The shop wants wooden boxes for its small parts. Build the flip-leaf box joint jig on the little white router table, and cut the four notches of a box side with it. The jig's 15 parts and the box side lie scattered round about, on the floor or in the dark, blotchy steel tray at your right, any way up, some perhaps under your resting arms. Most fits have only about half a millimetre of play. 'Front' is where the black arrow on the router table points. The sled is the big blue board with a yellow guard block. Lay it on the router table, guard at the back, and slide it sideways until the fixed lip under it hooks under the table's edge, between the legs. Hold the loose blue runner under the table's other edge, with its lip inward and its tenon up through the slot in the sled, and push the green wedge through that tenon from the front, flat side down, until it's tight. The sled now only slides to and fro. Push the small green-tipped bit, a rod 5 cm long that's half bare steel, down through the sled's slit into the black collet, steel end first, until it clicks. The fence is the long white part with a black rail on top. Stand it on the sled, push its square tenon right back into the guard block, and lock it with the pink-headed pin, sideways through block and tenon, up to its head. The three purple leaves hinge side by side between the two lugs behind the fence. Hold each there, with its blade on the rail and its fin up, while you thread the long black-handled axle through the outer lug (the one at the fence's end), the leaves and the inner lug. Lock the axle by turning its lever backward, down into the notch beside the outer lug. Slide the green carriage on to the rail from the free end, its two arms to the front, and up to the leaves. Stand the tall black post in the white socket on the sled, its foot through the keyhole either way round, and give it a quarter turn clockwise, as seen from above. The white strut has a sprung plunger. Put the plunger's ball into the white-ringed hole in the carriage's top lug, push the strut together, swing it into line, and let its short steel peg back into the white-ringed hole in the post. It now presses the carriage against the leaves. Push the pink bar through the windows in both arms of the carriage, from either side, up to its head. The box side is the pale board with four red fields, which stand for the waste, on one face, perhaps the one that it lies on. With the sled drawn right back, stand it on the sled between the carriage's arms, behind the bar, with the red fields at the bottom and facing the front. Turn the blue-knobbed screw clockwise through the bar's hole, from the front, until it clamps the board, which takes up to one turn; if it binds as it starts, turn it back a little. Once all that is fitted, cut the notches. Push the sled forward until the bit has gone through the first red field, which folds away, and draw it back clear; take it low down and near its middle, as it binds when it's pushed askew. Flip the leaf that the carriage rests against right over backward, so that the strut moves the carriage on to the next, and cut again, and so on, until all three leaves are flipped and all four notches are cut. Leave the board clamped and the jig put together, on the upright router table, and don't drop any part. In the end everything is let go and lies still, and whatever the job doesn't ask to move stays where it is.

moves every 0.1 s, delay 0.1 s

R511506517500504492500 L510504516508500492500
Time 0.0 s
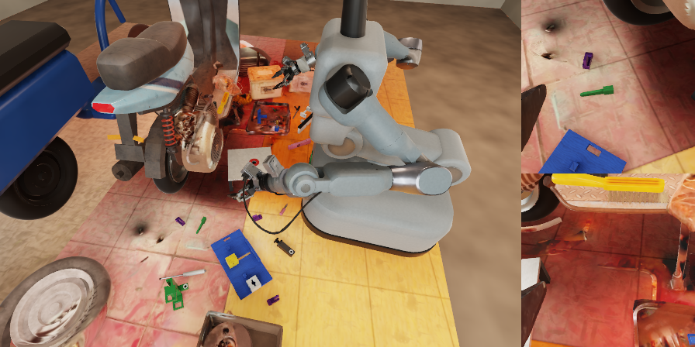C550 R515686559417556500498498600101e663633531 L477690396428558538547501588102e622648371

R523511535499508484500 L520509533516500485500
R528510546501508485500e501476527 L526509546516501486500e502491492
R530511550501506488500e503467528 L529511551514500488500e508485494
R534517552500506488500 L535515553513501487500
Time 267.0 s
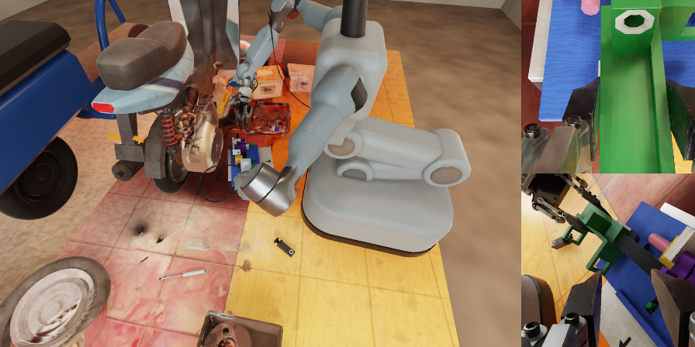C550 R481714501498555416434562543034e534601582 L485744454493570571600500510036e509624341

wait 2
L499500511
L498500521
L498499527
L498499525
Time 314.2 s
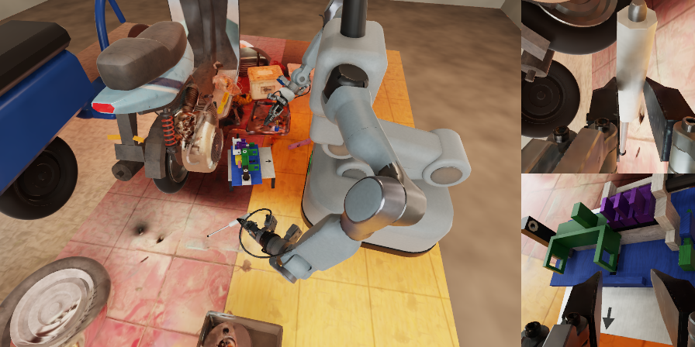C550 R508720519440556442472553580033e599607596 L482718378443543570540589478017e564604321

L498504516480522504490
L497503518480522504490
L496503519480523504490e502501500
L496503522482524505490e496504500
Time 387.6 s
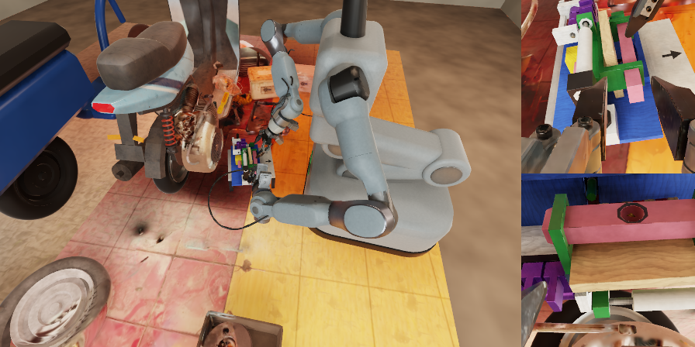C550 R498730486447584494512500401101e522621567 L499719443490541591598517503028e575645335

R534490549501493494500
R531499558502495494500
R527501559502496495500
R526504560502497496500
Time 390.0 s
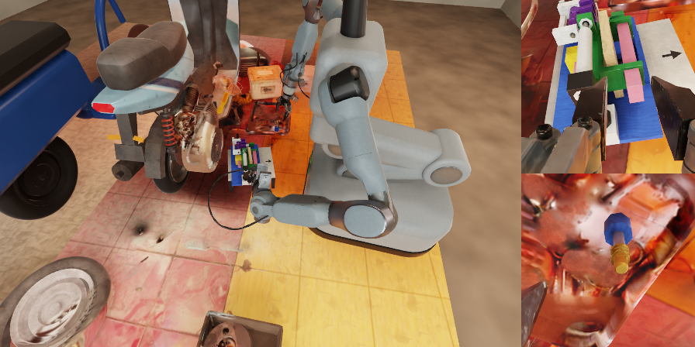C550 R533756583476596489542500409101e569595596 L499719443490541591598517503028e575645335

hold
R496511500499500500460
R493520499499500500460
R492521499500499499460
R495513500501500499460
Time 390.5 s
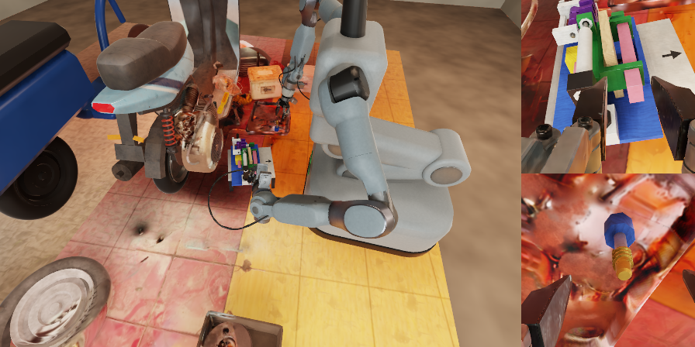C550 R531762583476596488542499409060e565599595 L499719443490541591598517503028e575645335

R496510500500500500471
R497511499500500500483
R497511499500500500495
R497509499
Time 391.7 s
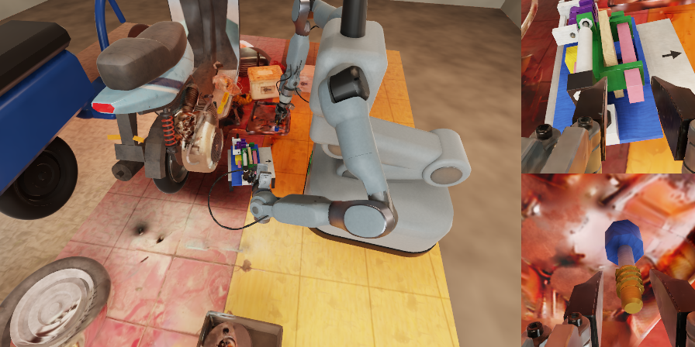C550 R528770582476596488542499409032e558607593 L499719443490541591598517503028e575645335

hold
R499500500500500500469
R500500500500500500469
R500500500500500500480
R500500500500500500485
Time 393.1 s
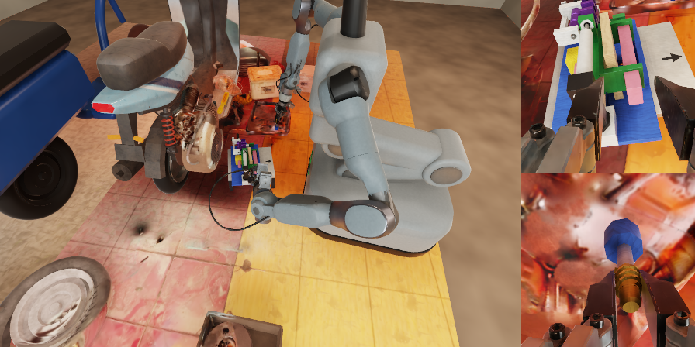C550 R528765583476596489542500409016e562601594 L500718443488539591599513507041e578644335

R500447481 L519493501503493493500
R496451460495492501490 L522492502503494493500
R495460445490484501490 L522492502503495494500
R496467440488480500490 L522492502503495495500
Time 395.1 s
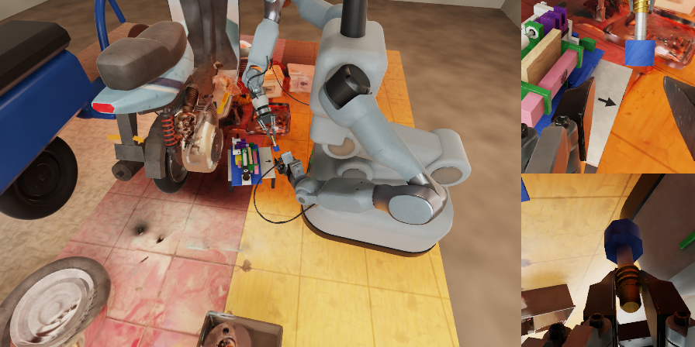C550 R518710472536565433593473524016e522586569 L523713457471533590591481537044e604636343

R497497490
R500502502
R501501502
hold
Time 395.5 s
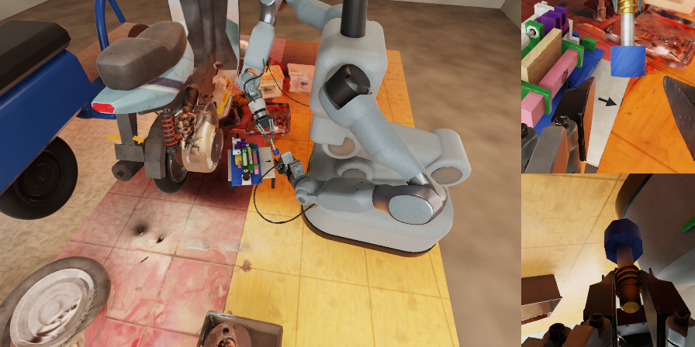C550 R517709469537564433593473526016e518588566 L523713457470533590591481537044e604637344

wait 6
L498503509501501500500
L496505517
L496504518502501500500
L498502510
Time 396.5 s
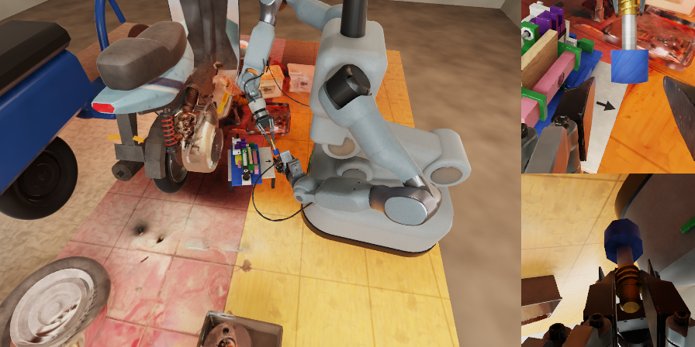C550 R517709469537564433593473526016e518588566 L522714462471531590591480536044e603641345

L498503507
L498503508
L498502509
L498502507
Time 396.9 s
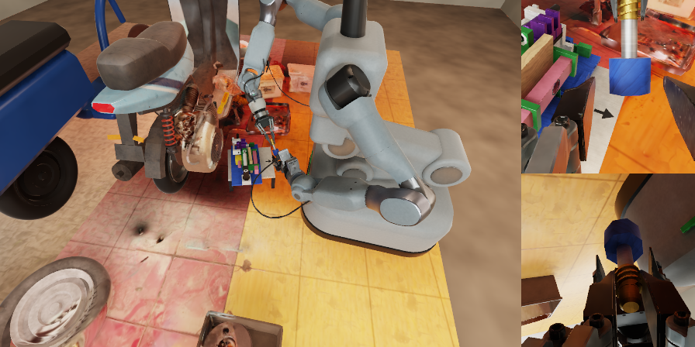C550 R517709470537564433593473526016e518588566 L521716465472531591591480536044e602645347

L498502506
L498502505
L498502505
L498501505
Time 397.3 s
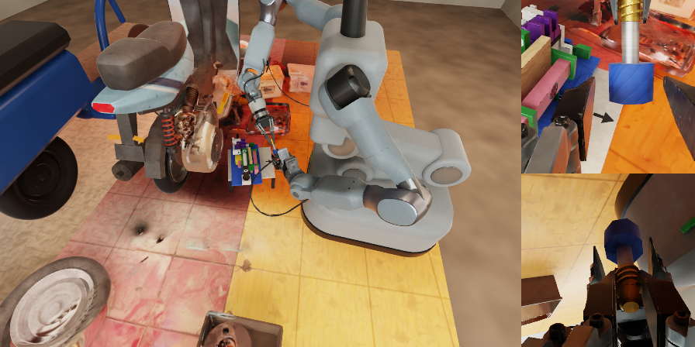C550 R517709470537564433593473526016e518588566 L520717467472531591591480535044e602647349

L499501504
L500500502
hold
hold
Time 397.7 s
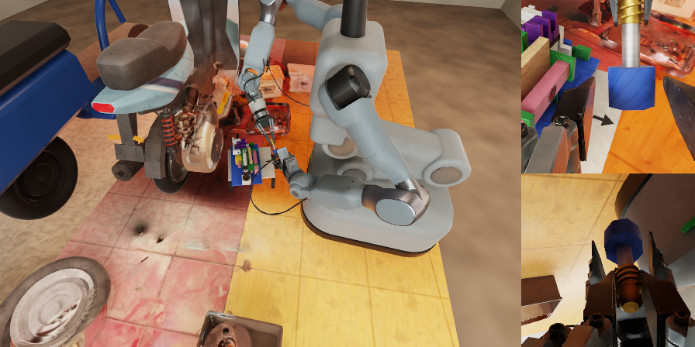C550 R517709470537564433593473526016e518588566 L520717468472531591591480536044e602648349

hold
L500500500500500500460
L500500500500500500460
L500500500500500500467
L500500500500500500474
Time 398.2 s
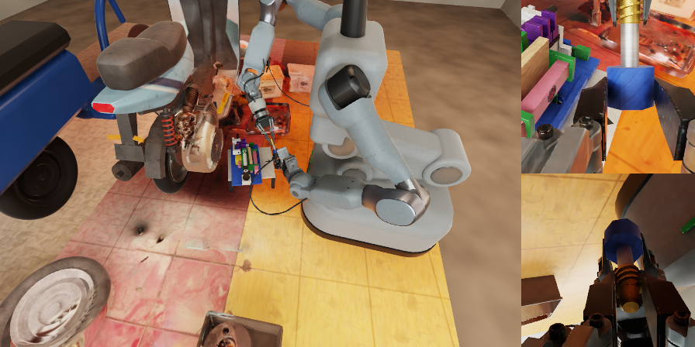C550 R517709469537564433593473526016e518588566 L520717468472531591591480535028e602648349

L500500500500500500474
L500500500500500500474
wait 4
R500500500500500500514
R500500500500500500514
R500500499500500500512
hold
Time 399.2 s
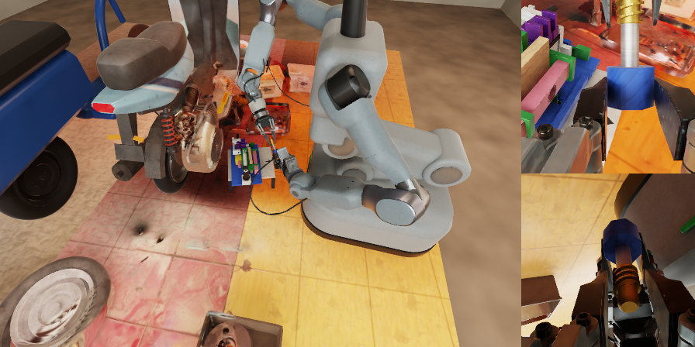C550 R517709470537564433593473526028e518587566 L520717468472531591591480536028e602648349

hold
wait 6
R496493507 L500504497502499498490
R492486515 L499508493505499497490
R487481521500505502500 L489498498513495492490
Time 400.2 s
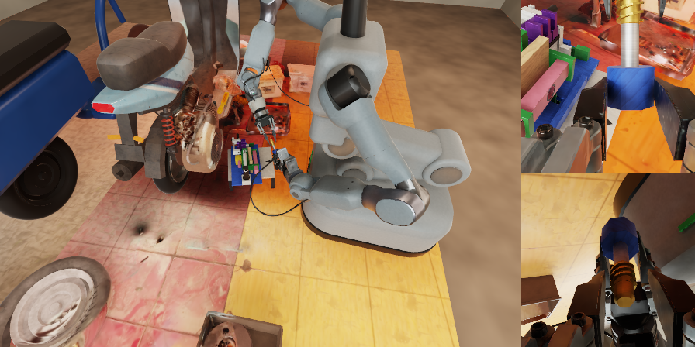C550 R516707472538564433593473527029e521585568 L520718467472528592591476535028e602650350

R486481524500511502500 L478487503520492488490
R496487522499517502500 L478484511520492485490
R504494518499521503500 L481488515518492481490
R515500516499522502500 L488491520515493478490
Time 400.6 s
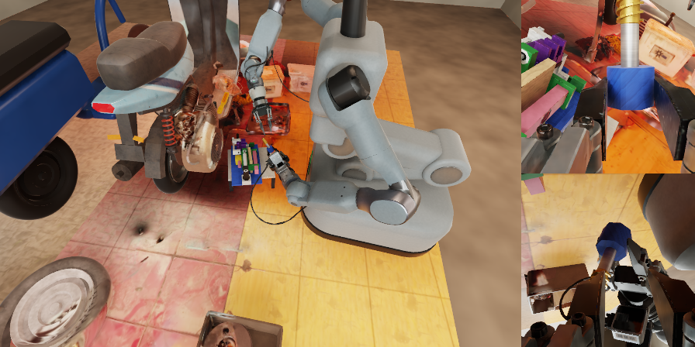C550 R511702481518565426597478504029e534581579 L512711471464509593577446535028e601655356

R519503515499522502500 L492496522512493477490
R524508515498522502500 L496503523507493475490
R527510513498522502500 L501509524504494473490
R529512512498523502500 L506517520501495474490
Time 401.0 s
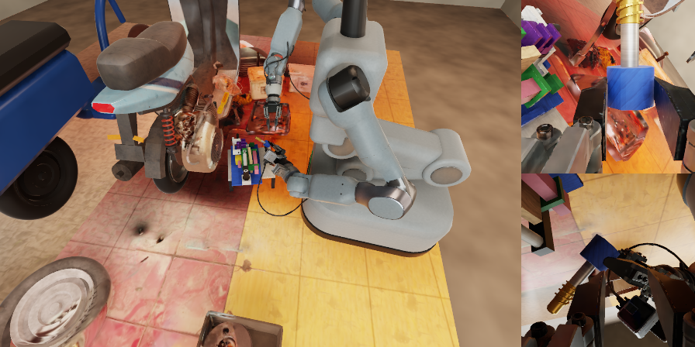C550 R518705488489564424595483472029e556584591 L510714479459514590547419534028e604660364

R531513510498523502500 L510526517497495474490
R532515509497522501500 L514539511493495474490
R531515509497522501500 L516545508492496475490e503505512
R529516509498523502500 L515543502492497480490e496505503
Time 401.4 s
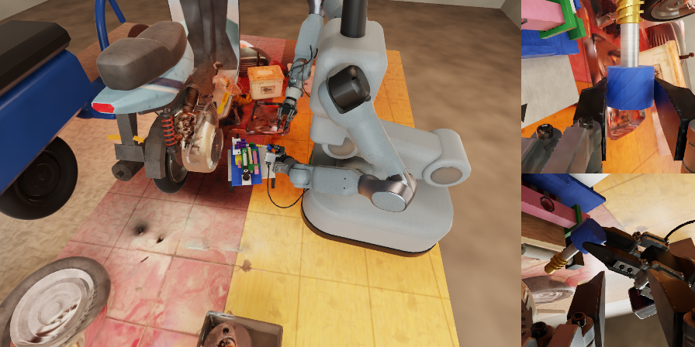C550 R528711494462561431581487443029e576593597 L515730484462537585510411544028e608662371

R528516508498523502500 L513538499492498486490
R526515506498523501500 L506528498494499491490
R522513505498523501500 L499519500497499495490e485507493
R517510501498522502500 L494512499e480506486
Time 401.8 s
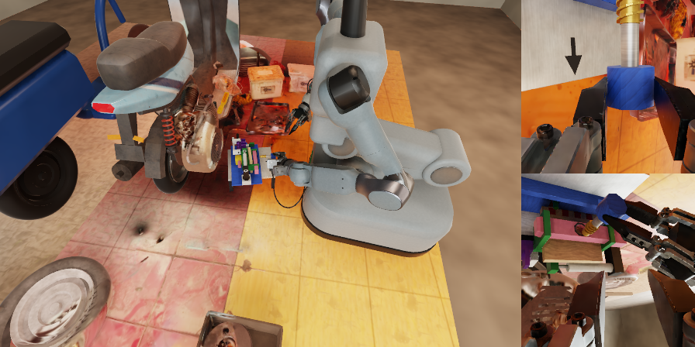C550 R536716498437558448558490419029e582605597 L517742484466550580496414551028e606664372

R514508501498522502500 L496510499
R509505499498512500500e499531495 L498505500
R507504497499503499500e507508499
R499501502
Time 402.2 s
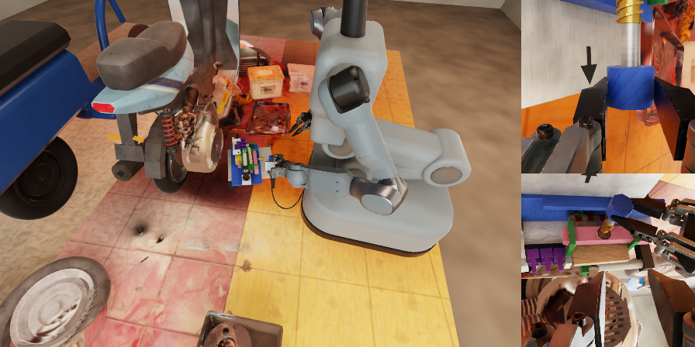C550 R539718497427555460541489410029e578618595 L516744483466550580496415552028e602665370

hold
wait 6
L499500500
L498500499500499500490
L497500499
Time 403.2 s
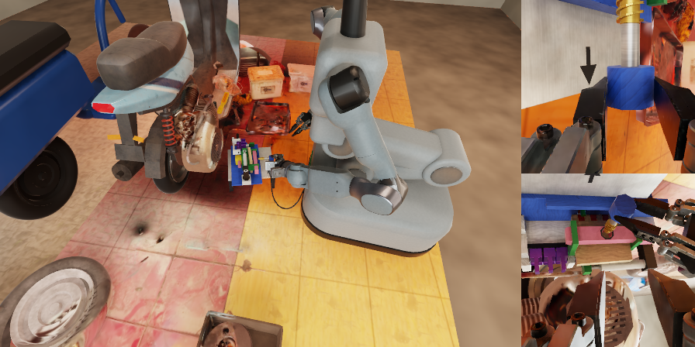C550 R539718498427555460541489410029e579618596 L516744483466550580496415552028e601665369

L497500499501499501490e494500493
L495500498e492501492
L496502499
L495500500
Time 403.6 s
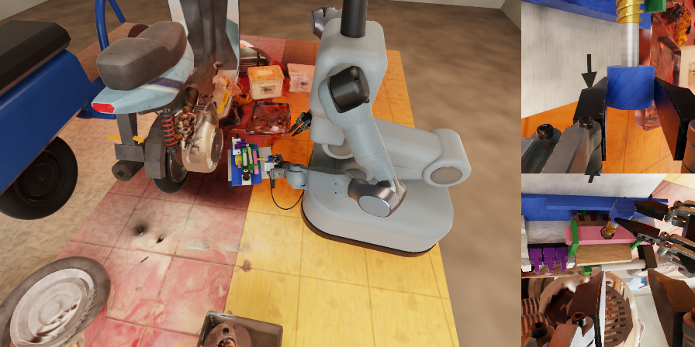C550 R539718498427555460541489410029e579618596 L514744483465549580496414551028e600666368

L495500500
L495501499
L494501498
L496501498e494501496
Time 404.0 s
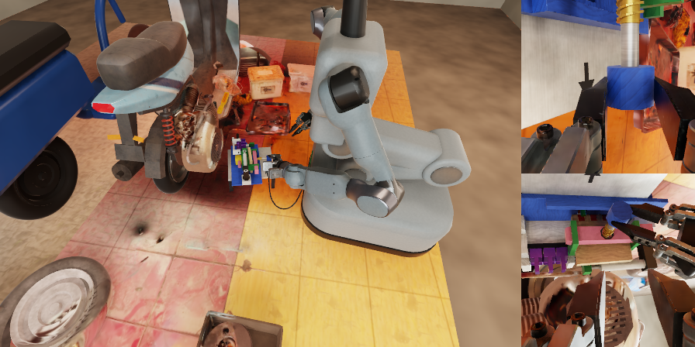C550 R539718498427555460541489410029e579618596 L512744483465549580496414551028e598666368

L498501499e495500496
L500501500
hold
hold
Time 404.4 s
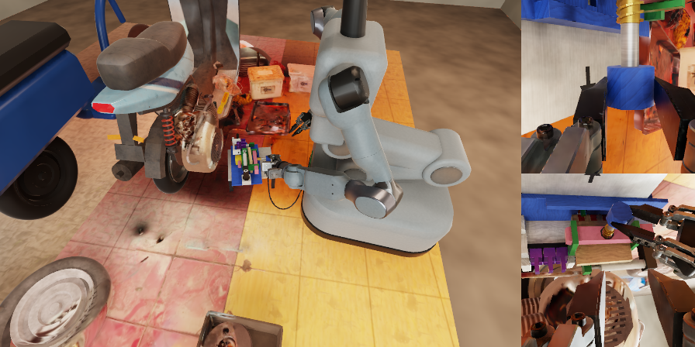C550 R539718498427555460541489410029e579618596 L512744483465549580496414551028e597667367

L499501499
L497500499
L496500499
L496500499
L497500499
L496500499
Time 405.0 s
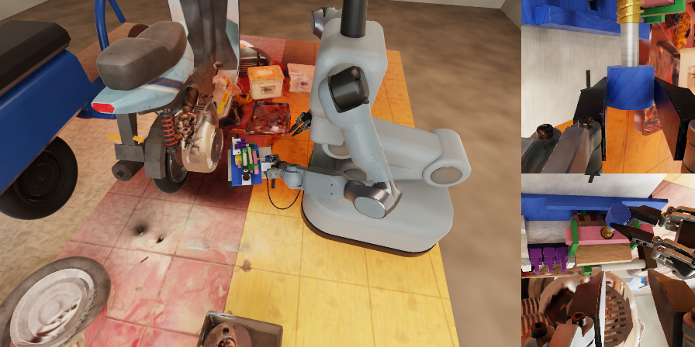C550 R539718498427555460541489410029e579618596 L511744483465549580496414551028e597667367

L494500499
L500500500
hold
hold
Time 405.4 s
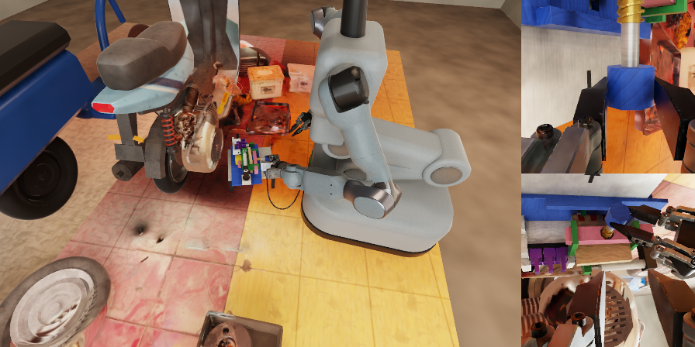C550 R539718498427555460541489410029e579618596 L511744483465549580496414551028e597667367

hold
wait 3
L501500500501501499490
L503499500
L502499499
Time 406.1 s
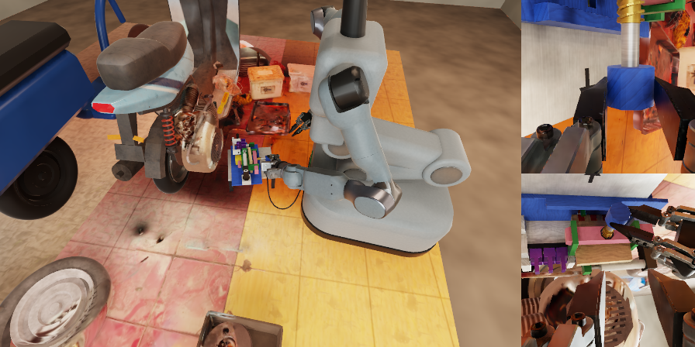C550 R539718498427555460541489410029e579618596 L512744483466549580496414551028e597667367

L503499499501501500490
L502499499
hold
hold
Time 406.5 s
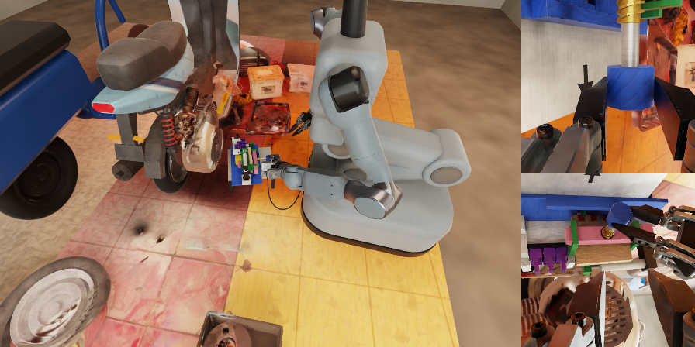C550 R539718498427555460541489410029e579618596 L512744483466548581497413550028e597667366

hold
L500500499
L498500499
L497500499
L496500500
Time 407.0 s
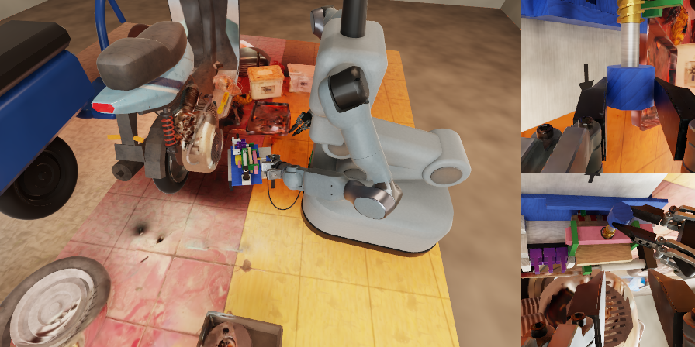C550 R539718498427555460541489410029e579618596 L512744483467548581496413550028e596667366

L495501499
L495501499
L494500499
L494499499e492501495
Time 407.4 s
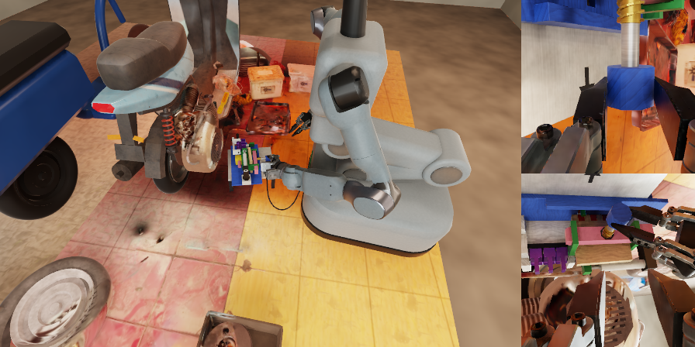C550 R539718498427555460541489410029e579618596 L511744483467548581496413550028e595667366

L493499499e491501494
L494500500
L494499500
L494499500
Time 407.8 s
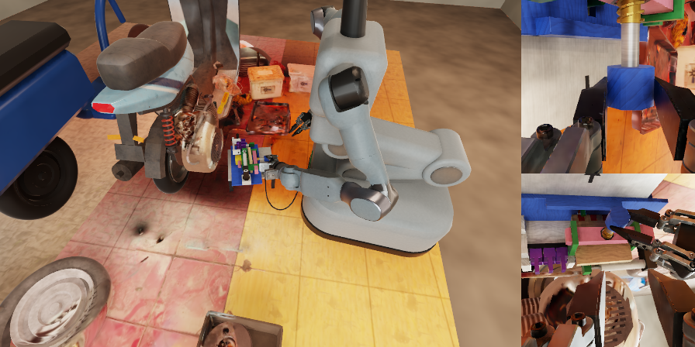C550 R539718498427555460541489410029e579618596 L509744482467548581496413550028e593668365

L494499499
L493499499
L493499499
L491499499e491501495
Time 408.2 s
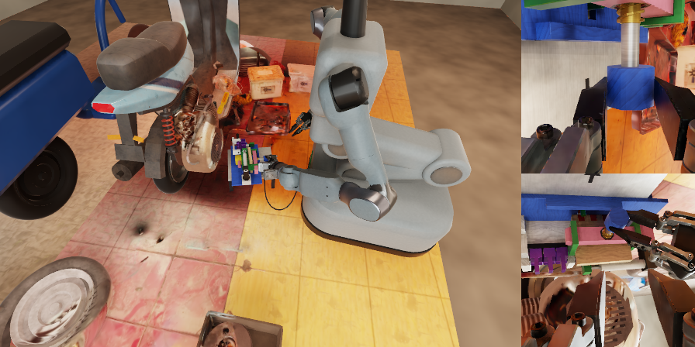C550 R539718498427555460541489410029e579618596 L509744482468548581496413550028e592668365

L500500500500500500490
L500500500
hold
hold
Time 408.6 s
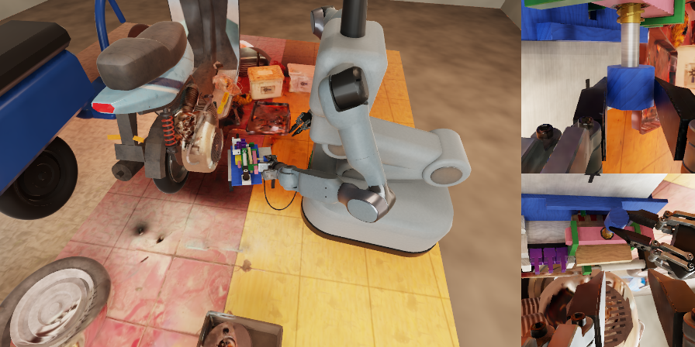C550 R539718498427555460541489410029e579618596 L509744482468548581496413550028e591668364

hold
L497500499493499499490
L494501499485499499490
L494499499483499499490
L495498499483499499490
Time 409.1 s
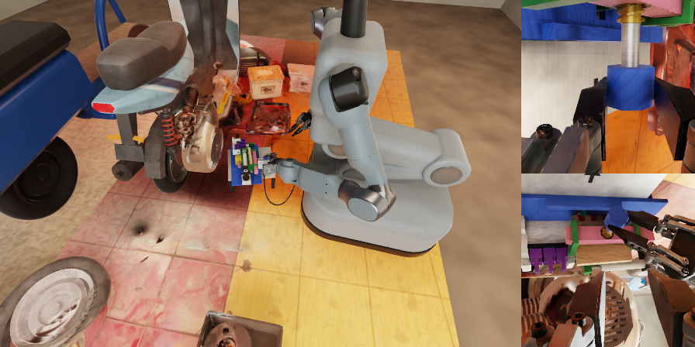C550 R539718498427555460541489410029e579618596 L509745482469562572494423564028e591669366

L495498499483499500490e491510510
L495498499483500500490e485512510
L495498499483500499490
L494498499483500499490
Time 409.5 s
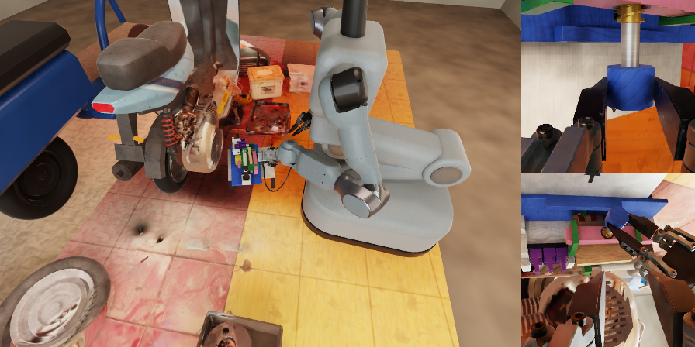C550 R539718498427555460541489410029e579618596 L509745482471579554492442581028e589673371

L495498500490500500490e486510510
L495498500497499501490e488504498
L495499499
L495499499
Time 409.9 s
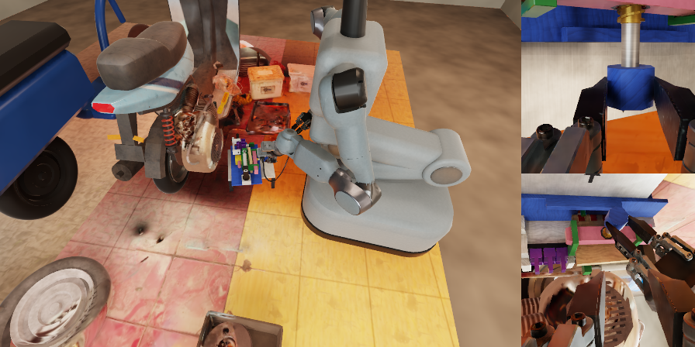C550 R539718498427555460541489410029e579618596 L508745482471584547492449586028e586676375

L500500500500500500490
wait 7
L500500500500500500522
L500500500500500500522
L500500500500500500519
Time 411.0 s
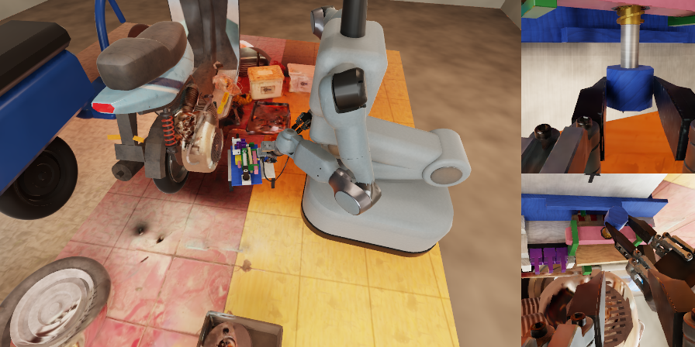C550 R539718498427555460541489410029e579618596 L508745482471583547492449586042e586676375

L501501500500500500507
hold
hold
hold
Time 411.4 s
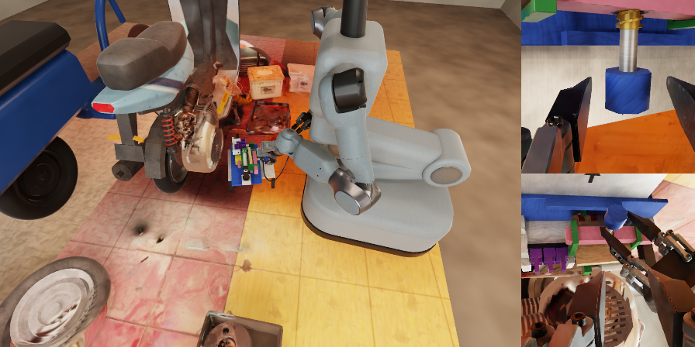C550 R539718498427555460541489410029e581617596 L508745482471583547492449586048e586676375

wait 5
R496499527501512496525 L503492496
R492499554503524493525 L505485492
R495495564504525493517 L507475487501500500500e498489477
R499493563505522493505e556461500 L508469483502500500500e498485470
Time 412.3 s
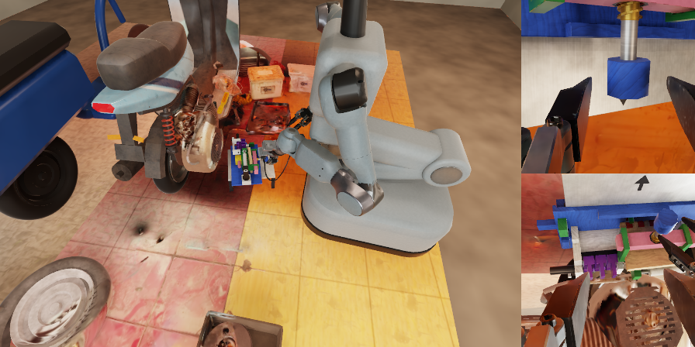C550 R538719516425563482516491402053e591610596 L511740479472584547491449585048e587672369

R504492565506519494500e566456493 L505472481509502500500
R506489565507517495500 L502478480516503499500
R509488566508515495500 L496490469516503499500
R509485563508513496500 L494495467517504499500e485456448
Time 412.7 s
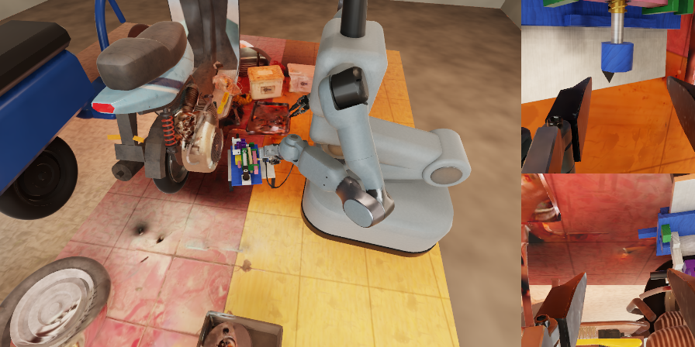C550 R542716544430571507490501400054e614593591 L512730471475572565494432573048e585661353

R507482564509511497500e559464467 L493502466516503498500e479460456
R507480564510510497500e553468465 L492507466515503498500
R504476564510510497500 L494508475516503498500
R500473562510507497500 L494509480515503498500
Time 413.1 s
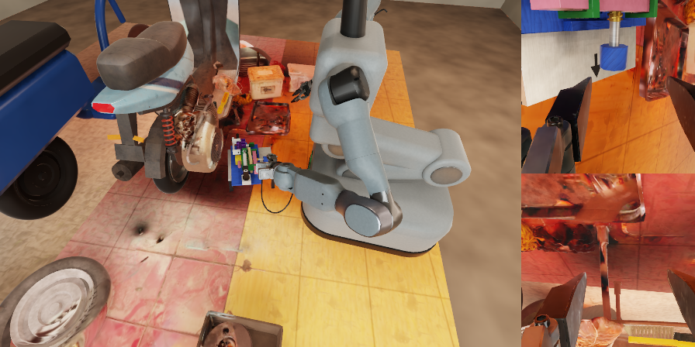C550 R546709571437573528476516404054e633579579 L510729461481553583496415553048e578649339

R493468560510505497500 L496508488508501499500e480494491
R489467559511504496500 L496507493e481493491
R469467547511499497500
R453469535509496497500 L500499502
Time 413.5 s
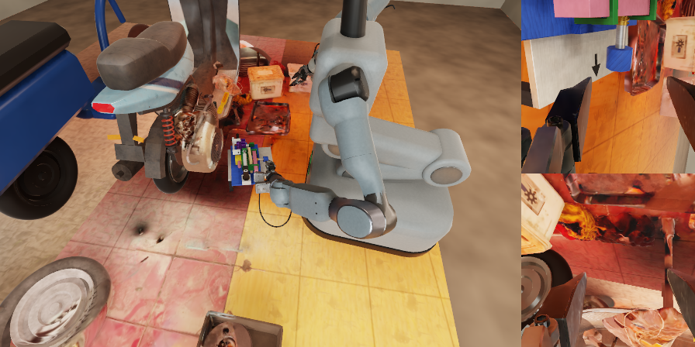C550 R540696596444572542474533409054e638575575 L510731458483547586496412547048e573646336

R441485505504492498500e477519526 L498499501
R438499481501490498500e464527536 L498499501e490497496
R448515460496490497500 Le489496495
R457520453494492498500
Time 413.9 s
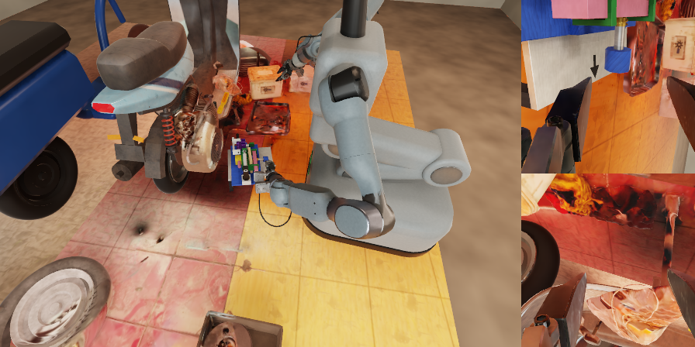C550 R520696589443574535485533407054e629583583 L509731458482547586496412547048e571646335

R468525447493493497500
R473527443492493497500
R481528440492493497500
R486528440491494497500
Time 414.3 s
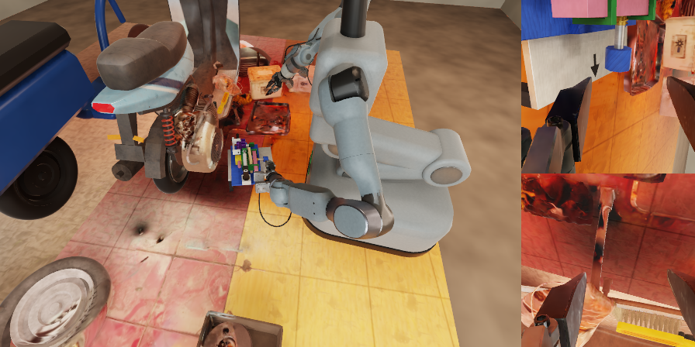C550 R508707567443579522496523403054e611596593 L509731458482547587496412547048e570645335

R493529438490495496500 Le491496496
R496528438490496496500 Le491496496
R500526436490496496500
R502525436490496496500
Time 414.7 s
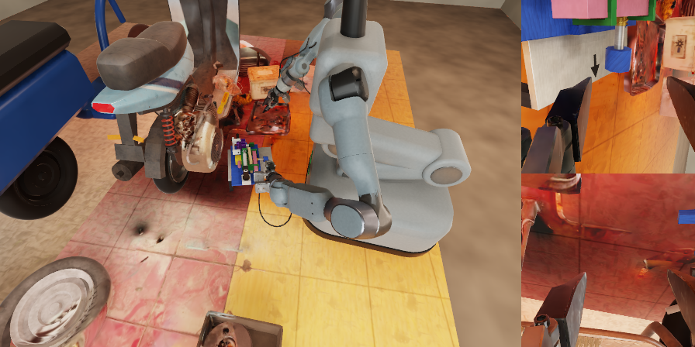C550 R505718541446584506503509400054e593608596 L509731458482547586496412547048e569644334

R506523435490496495500
R509522436489497495500
R511519435489498495500e470535491
R513517436489498495500
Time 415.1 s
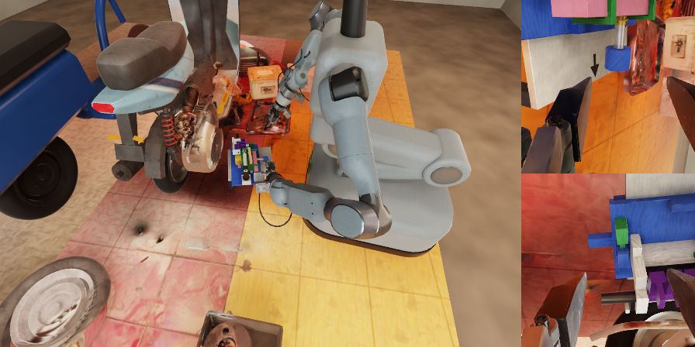C550 R508727514452587491507493400054e578621594 L509731458482547587496412547048e569644334

R514512433488498495500
R516511435488498494500
R509512449491499496500
R503515465495500498500
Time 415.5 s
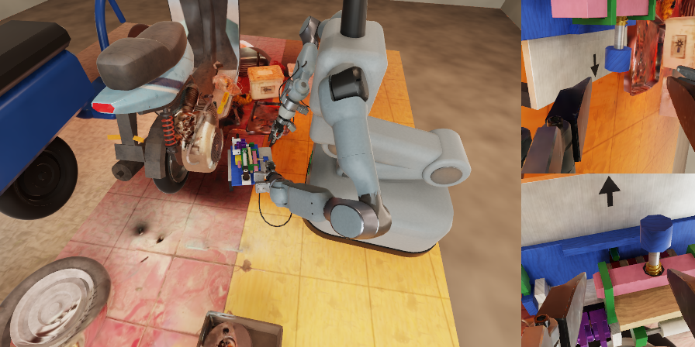C550 R513732489459588475509477403054e568633589 L509731458482547587496412547048e568644334

R498516482 Le495498498
R495516492 Le494498498
R495510498
R498503499
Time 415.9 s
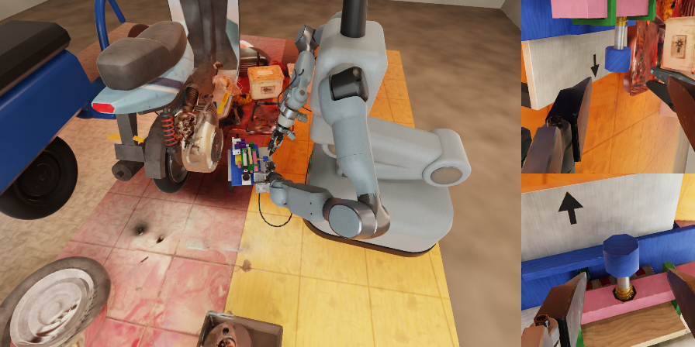C550 R512737484460588474508476403054e563639585 L509731458482547587496412547048e567644333

hold
hold
R496506496
R494512494
R493514496499500501500
